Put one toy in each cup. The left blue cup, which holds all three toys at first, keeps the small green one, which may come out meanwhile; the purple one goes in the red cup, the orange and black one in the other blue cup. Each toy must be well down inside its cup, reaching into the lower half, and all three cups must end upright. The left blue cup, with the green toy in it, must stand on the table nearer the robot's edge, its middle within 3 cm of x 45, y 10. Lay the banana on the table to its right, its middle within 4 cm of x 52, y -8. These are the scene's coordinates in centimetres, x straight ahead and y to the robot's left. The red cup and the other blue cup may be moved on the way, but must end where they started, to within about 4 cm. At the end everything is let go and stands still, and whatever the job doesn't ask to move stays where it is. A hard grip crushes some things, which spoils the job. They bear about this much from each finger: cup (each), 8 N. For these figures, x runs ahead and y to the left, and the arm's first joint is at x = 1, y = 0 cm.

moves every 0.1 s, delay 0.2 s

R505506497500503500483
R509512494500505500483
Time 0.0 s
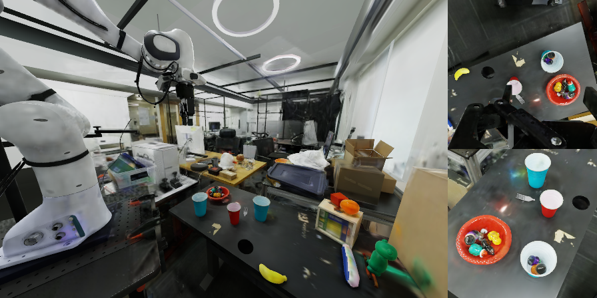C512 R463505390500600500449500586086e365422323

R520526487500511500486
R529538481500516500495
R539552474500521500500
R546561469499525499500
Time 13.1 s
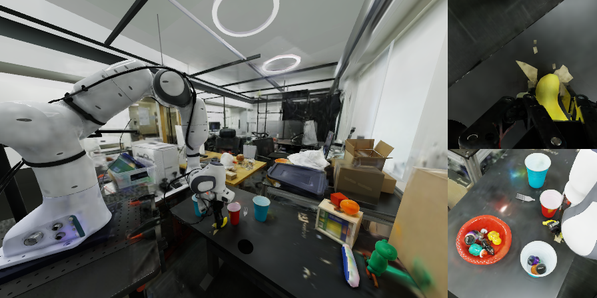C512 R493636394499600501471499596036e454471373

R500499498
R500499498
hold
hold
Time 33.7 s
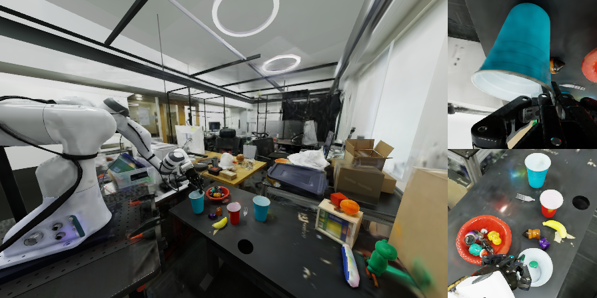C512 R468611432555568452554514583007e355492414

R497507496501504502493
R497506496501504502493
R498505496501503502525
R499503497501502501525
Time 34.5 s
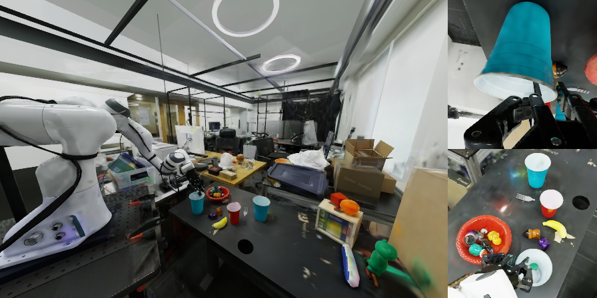C512 R468613431553570451557514581032e356492414

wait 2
R497491502
R494483505
R490470508
R486457511
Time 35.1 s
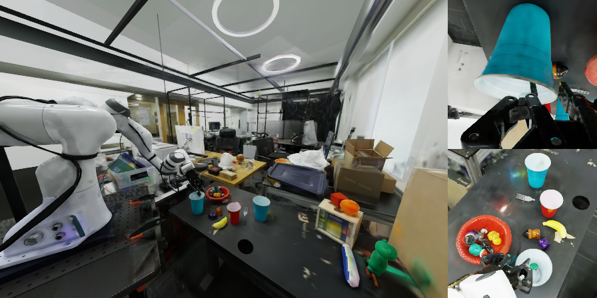C512 R467612432552570452557514581032e355491414

R489455509498494504528
R494457505496488508528
R505466497492479514525
R514475492491472519516
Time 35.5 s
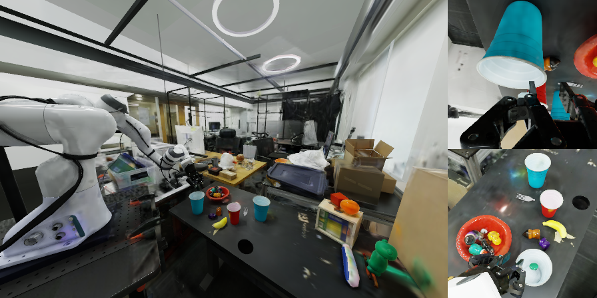C512 R465602437552572454551517584047e355484413

R522483491491466523508
R524490491491464526500
R523496492491463527500
R522500494491463528500
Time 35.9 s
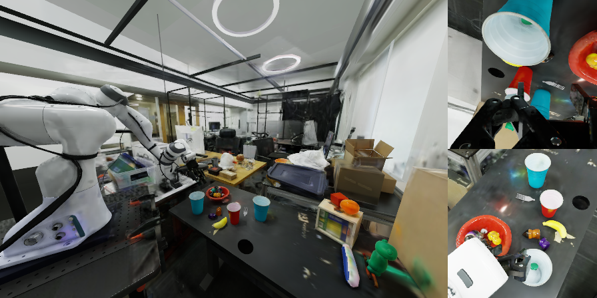C512 R473598436551577462518534592059e364473412

R521502496491462528500
R520504497492462528500
R521504498492462528500
R522504499493462527500
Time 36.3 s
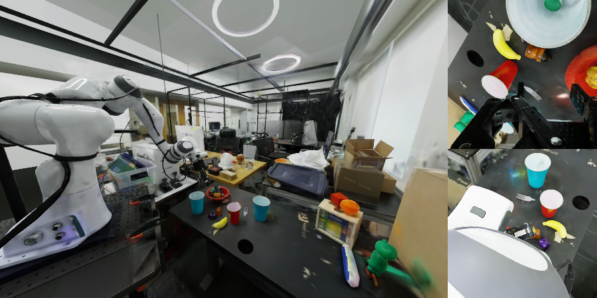C512 R482600433540586469475543587059e385463411

R523504501493461526500
R524506500493461526500
R521508496492461525500
R517511492490461525500
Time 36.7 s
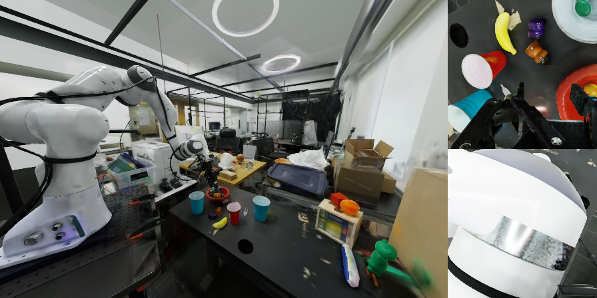C512 R489602432527593474440537571059e404458406

R512514488490461525500
R507516485489461525500
R503519482490462524500
R502521480490462523500
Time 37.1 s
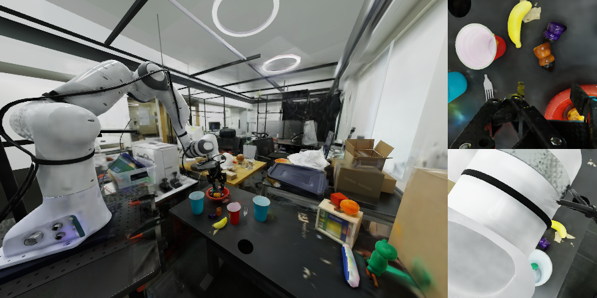C512 R495605427510596473409520536059e422457398

R500527483491468519500
R500533487492475515500
R498533493494483509500
R498531497495489505500
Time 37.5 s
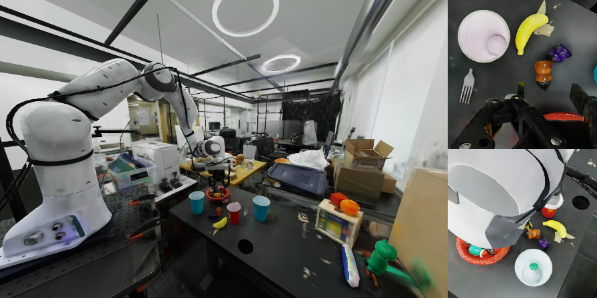C512 R496609423501595470401504510059e430460395

R497523498496492502500
R498516498497494501500
R498511498497495500500
R499509497497496500500
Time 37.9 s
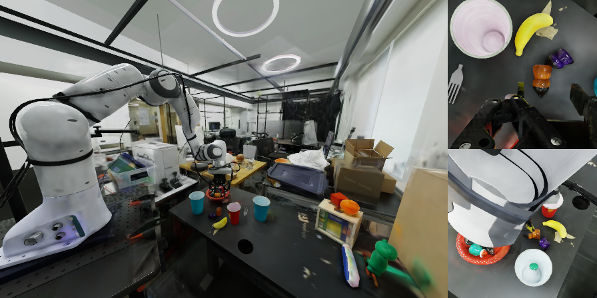C512 R495614422499595468400500503059e432464396

R499508497497496500500
R498509496497496500500
R498508497498497500500
R498507498
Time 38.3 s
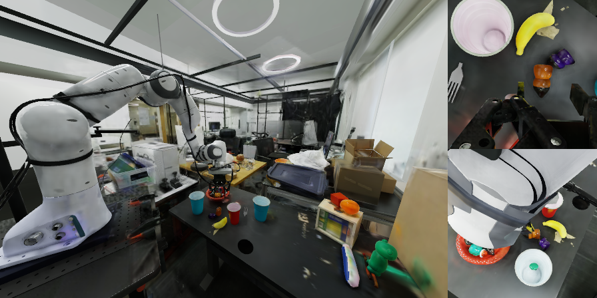C512 R496615422500594467400500501059e433465396

R500503500
hold
hold
hold
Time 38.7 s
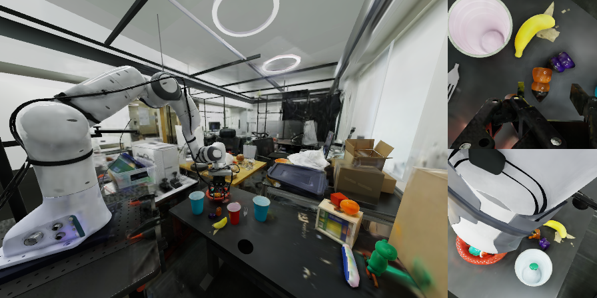C512 R495617422500594466400500500059e433466396

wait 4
R500507498500503500500
R500515496500506500500
R500528495500508500500
R500540496500510500500
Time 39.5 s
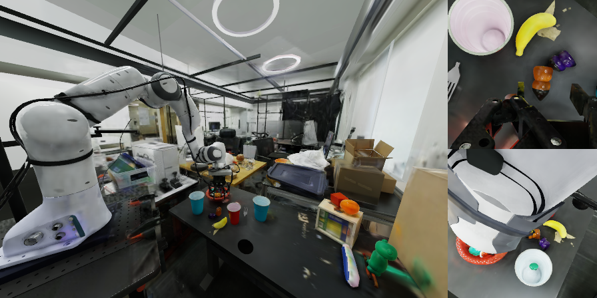C512 R495618421500594465400500500059e433468397

R500545498501509500500
R499546501502507500500
R499539504502505500500
R499532506503505500500
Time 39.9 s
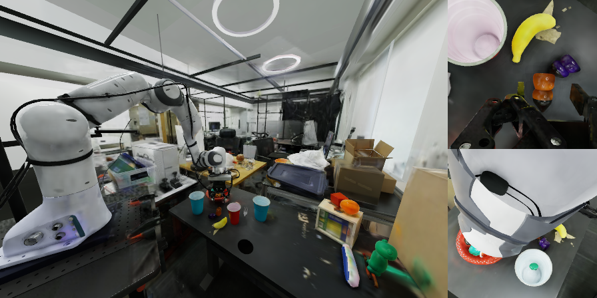C512 R495627419498593464400500504059e435474398

R499524507503505500500
R499519507503505500500
R500514507503505500500
R500510506503505500500
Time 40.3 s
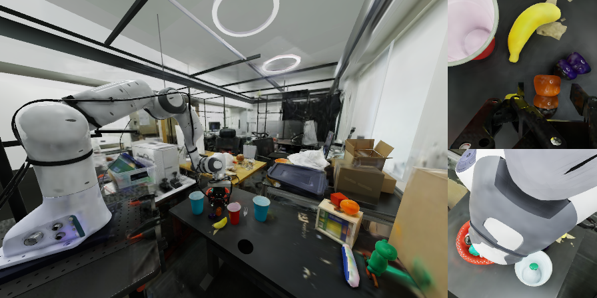C512 R494634418498593463400500505059e436480400

R499508506503505500500
R499507505503504500500
R498506505503504500500
R498506505503504500500
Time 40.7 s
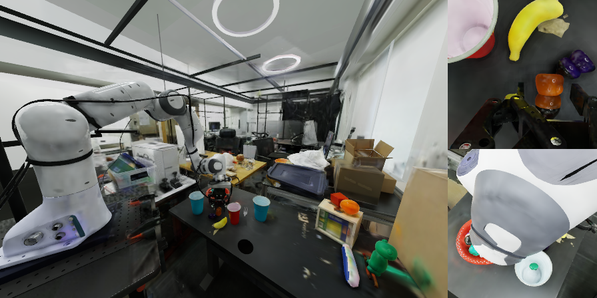C512 R495635419499593463400500505059e437481400

R498505504503504501500
R499504502502503501500
R500502501501501500460
R501500501500500500460
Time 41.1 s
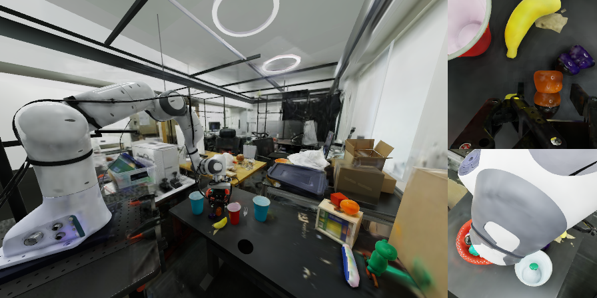C512 R494637420497594466400500508059e437482400

R500499501500500500460
R499499501500500500460
R499499500500500500461
R499499499499500500468
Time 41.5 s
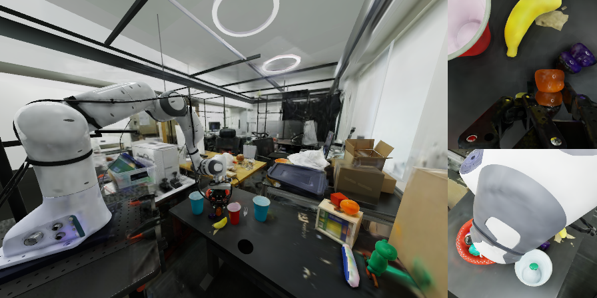C512 R494637420497594466400500509032e438482399

R499499499499500500468
R499499499499500500468
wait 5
R500499498
R500499498
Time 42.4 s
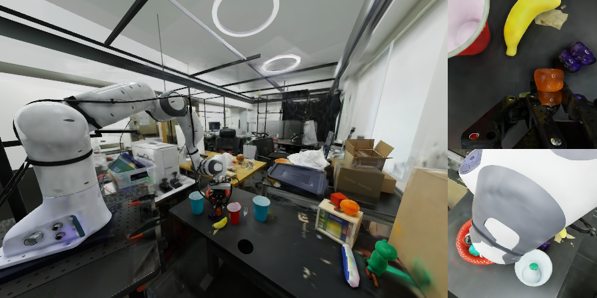C512 R494637420497594466400500509032e438482399

R501499498
R501499498
R501491495
R500483491
R502463491501501500490
R503445491502503500490
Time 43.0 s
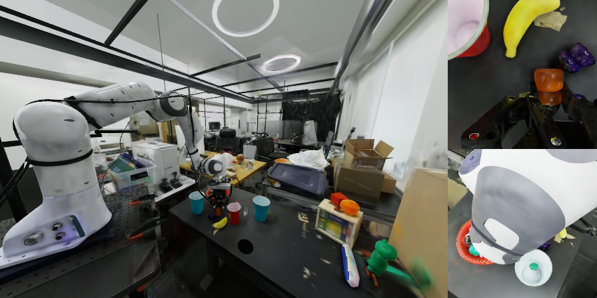C512 R495636419497594465400500509032e437480399

R499425498504509499490
R493413505507515498490
R499415505509520497490
R508422502510523497490
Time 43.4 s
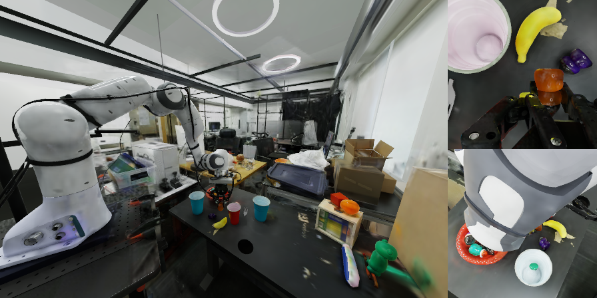C512 R498622420497595468401503516032e436471396

R531440492510524496490
R552456484511525496490
R568470478511525496490
R579479478511525496490
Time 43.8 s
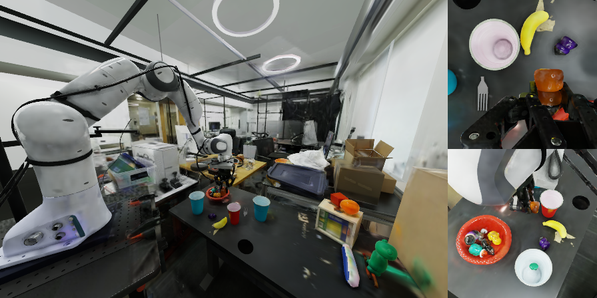C512 R507601421496597478408505539032e435459389

R585483482510524496490
R587487487510524496490
R582492492509522496490
R576495494509520496490
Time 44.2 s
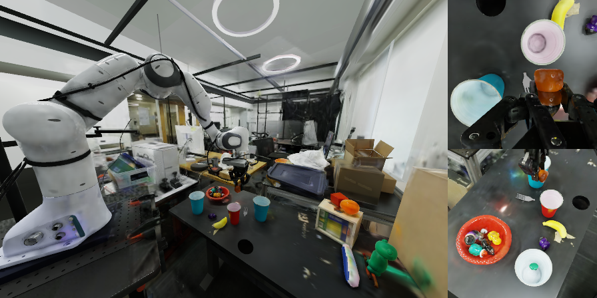C512 R531593413497599489422504562032e443460381

R565504496507516497490
R556511497507514498490
R539523500505509498490
R526533502504506499490
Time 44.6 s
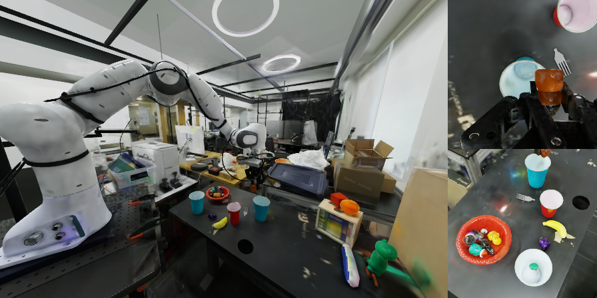C512 R550591409499600496435502576032e451469377

R516532503503503499490
R511526505502502499490
R511515504502501499490
R511506504503501498490
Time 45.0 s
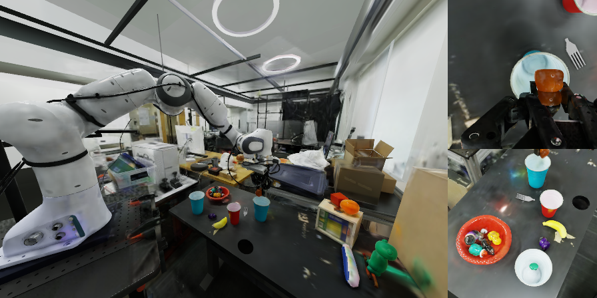C512 R554600409498600497439501579032e455477376

R510501503503501498490
R509500501503501498490
R509500501503501499490
R508501500503501499490
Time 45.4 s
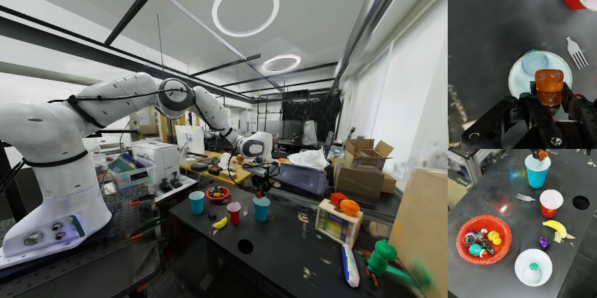C512 R555601409499600498439501579032e455480376

R507501500
R505502500
R503502501
R501501502
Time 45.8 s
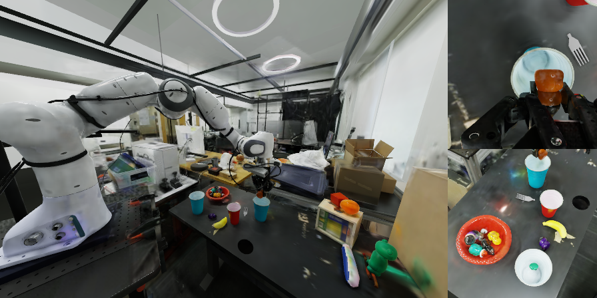C512 R556601409499600500440500580032e456480376

hold
hold
hold
hold
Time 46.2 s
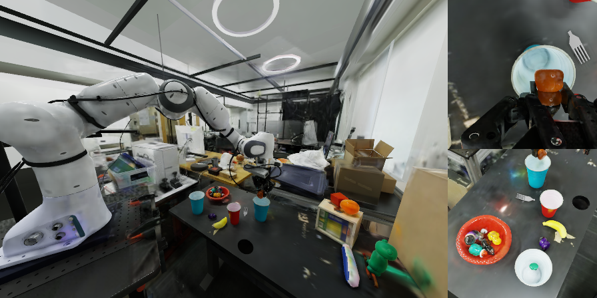C512 R557601410500600500440499580032e456481375

hold
R498506498
R497512497
R497519497
R497524497
R498526498
R500525500
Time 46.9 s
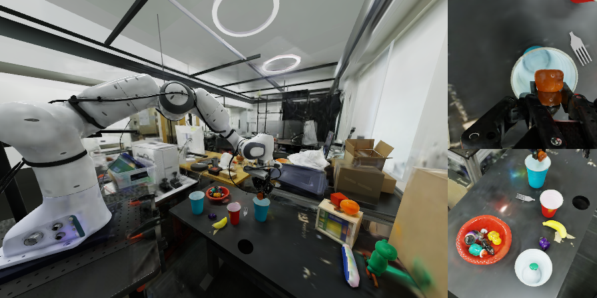C512 R556605409500600500440500580032e457483375

R501525501
R503524501
R503521501
R504517501
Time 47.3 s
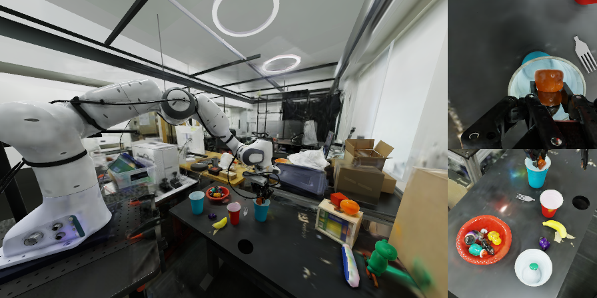C512 R555613409499600499439500580032e457487376

R504511501
R503506501
R503502501
R502500501
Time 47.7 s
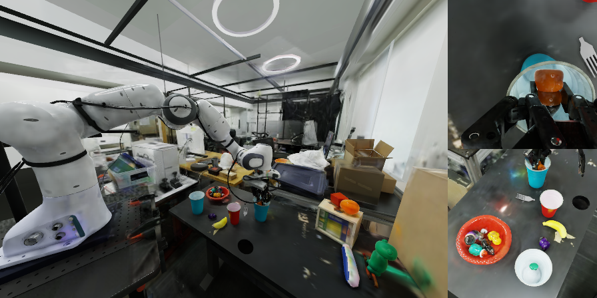C512 R555617409500600499439500579032e458491376

hold
hold
R500500499500500500514
R500500499500500500505
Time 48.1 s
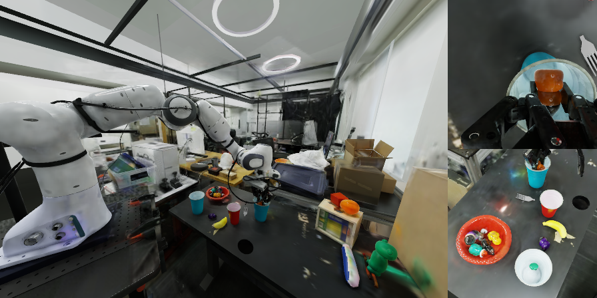C512 R556617409500600500439500580032e458492376

R500500500500500500505
hold
hold
hold
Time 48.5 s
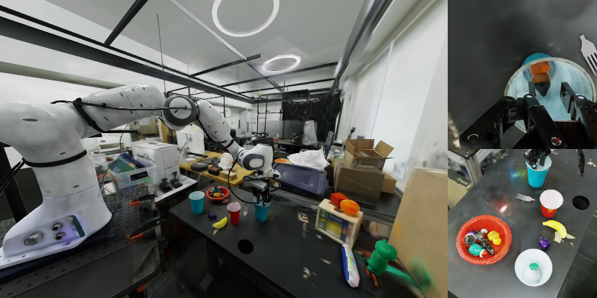C512 R556617409500600500440500580036e458492375

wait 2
R497493498
R494485497
R493469497
R492454496
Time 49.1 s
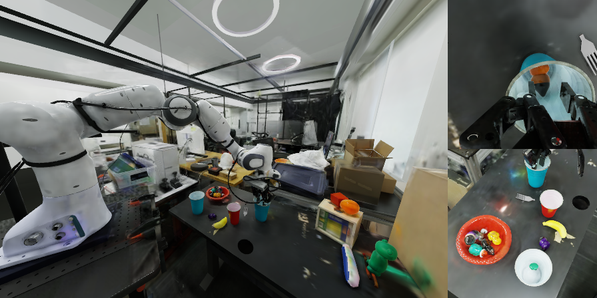C512 R556617409500600500440500580036e458491375

R486446495499500501519
R480444494498500503519
R460456492496501506516
R445468489494502508508
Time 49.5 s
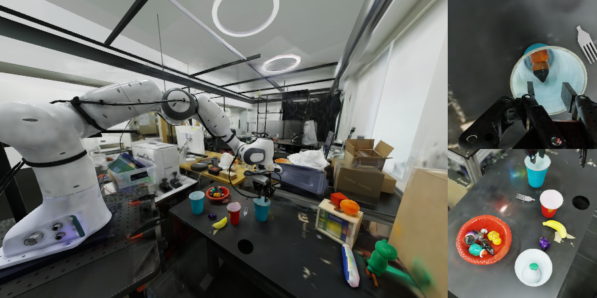C512 R558606410502600502440500580047e457484375

R424480487492505510500
R410486485490507512500
R399490485489509512500
R395490485489509512500
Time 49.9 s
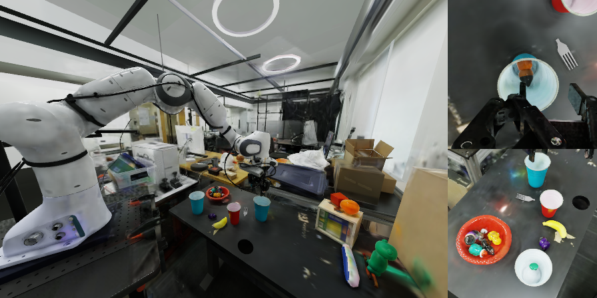C512 R545600411495600500442497581055e452472377

R393491485489509512500
R394492484489509511500
R399499485490509511500
R404506487490509510500
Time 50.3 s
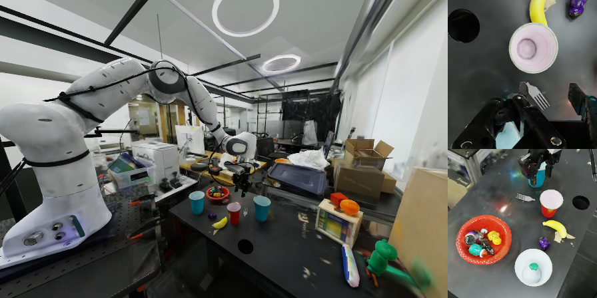C512 R518602412482598493448497585055e445462381

R419516490492508508500
R432524494493508507500
R452527496495507504500
R467528496496506502500
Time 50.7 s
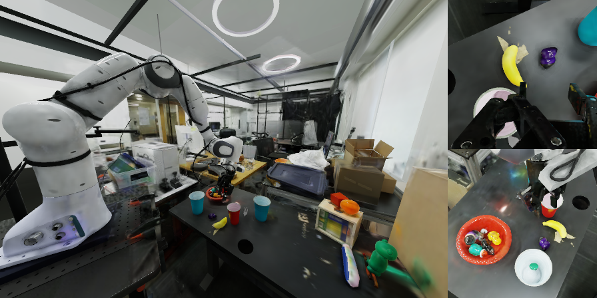C512 R492609412471595487453498588055e440459384

R480524495497505501500
R488518495498504500500
R493510495498504500500
R495503497498503499500
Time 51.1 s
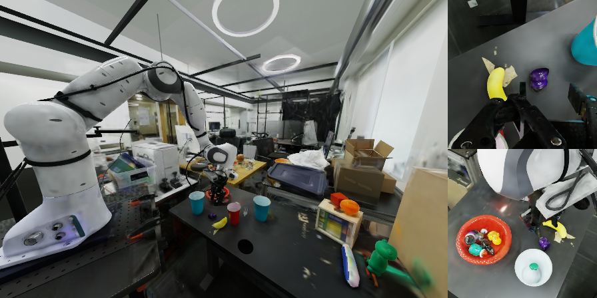C512 R486616411469594486455499589055e440461386

R497499498499503499500
R497498499499503499500
R497497498499503500500
R496497498499503500500
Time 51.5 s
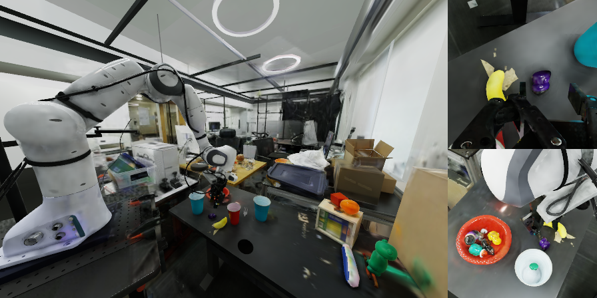C512 R486618411469594486455499589055e441463386

R496497498499503500500
R496497498
R496497498
R496497498
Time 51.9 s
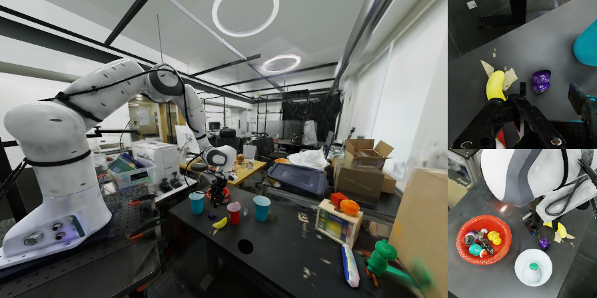C512 R486618411469594486457500590055e441463386

R497497498
R498497499
R499497500
R499497500
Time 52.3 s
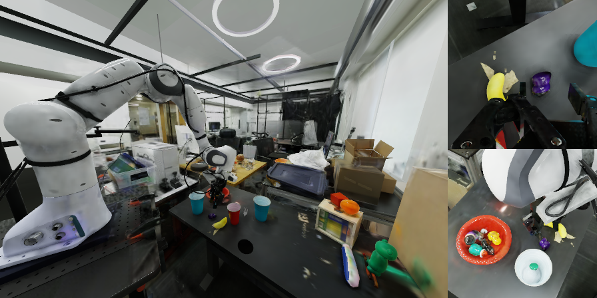C512 R485618410469594486458500591055e441462386

hold
hold
hold
hold
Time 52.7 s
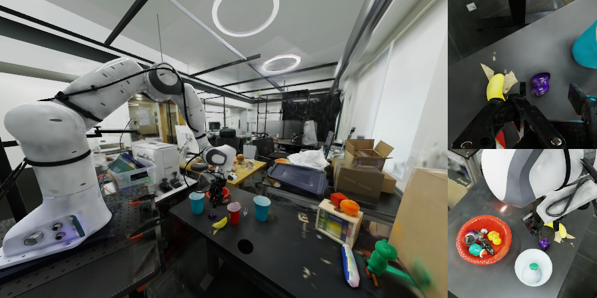C512 R485617411469594486458500591055e440462386

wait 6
R500509500500497500494
R498516500499494500494
R497530500499492500500
R498543499500490500500
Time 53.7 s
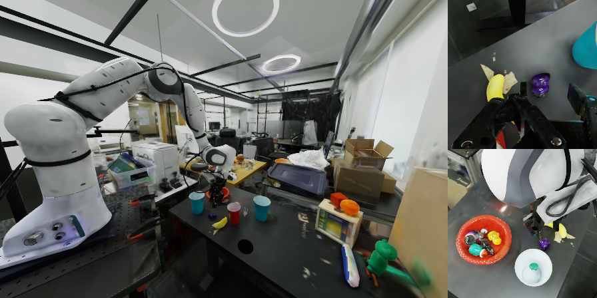C512 R484617411469594485457500590048e440463387

R500548499500491500500
R504549499500493500500
R507541501500494500500
R508534503501495500500
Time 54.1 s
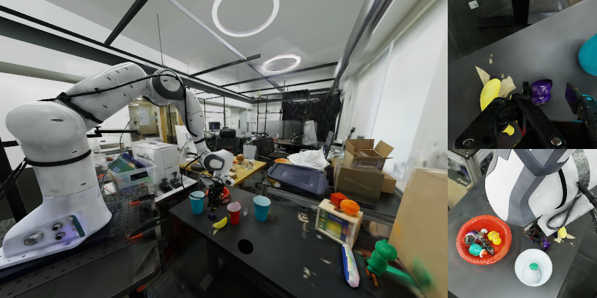C512 R482627409470594483453501588049e441468389

R508526504501496500500
R508522504501496501500
R507517504501497501500
R507514504501497501500
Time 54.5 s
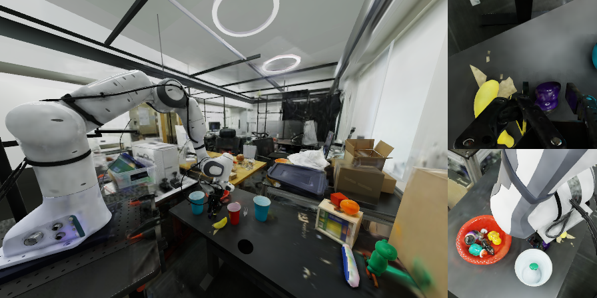C512 R482634409471594482452502588049e443474391

R506511503501497501500
R505510503501497501500
R505509503501497501500
R504509502501497501500
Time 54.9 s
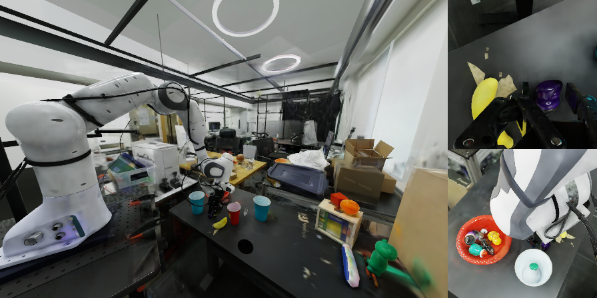C512 R483635409471594482452502588049e444476391

R504508501501497501500
R503506500
R502503500501499501460
R500500501500499501460
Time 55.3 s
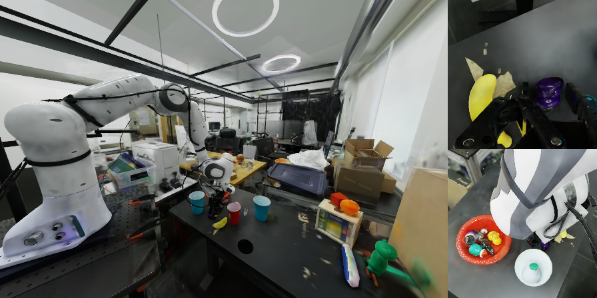C512 R484637410471594482450501587049e444477391

R499498501500499500460
R498497500500500500462
R498497500500500500467
R498497499500500500467
